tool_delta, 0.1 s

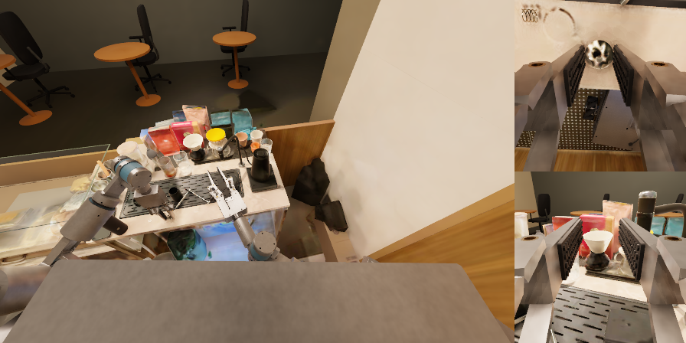R -172 551 436, -49 0 87, 87 0 49, 34. L -402 755 338, 0 100 -1, 97 1 26, 26. Base. Camera 781, 0 78 62, 100 0 0

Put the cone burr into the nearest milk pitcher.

R500500500500500500501 L504495459500500500493 B500500500
